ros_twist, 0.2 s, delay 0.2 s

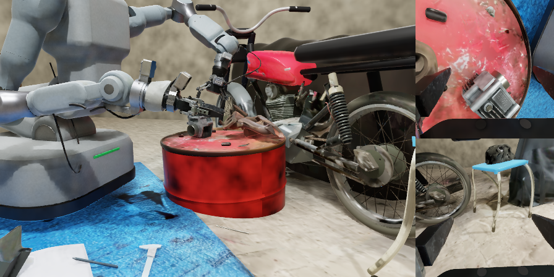R 544 -202 185, 96 16 -23, 16 -99 0, 101. L 354 289 150, -21 -33 -92, -86 -38 33, 101. Camera 723 -948 267, -28 94 -19, 96 29 0

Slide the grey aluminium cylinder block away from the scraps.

right_twist: {linear: {x: 0.000, y: 0.000, z: 0.000}, angular: {x: 0.00, y: 0.00, z: 0.00}}
right_gripper: {position: 0.101}
left_twist: {linear: {x: 0.033, y: 0.097, z: 0.025}, angular: {x: 0.40, y: 0.04, z: -0.12}}
left_gripper: {position: 0.101}
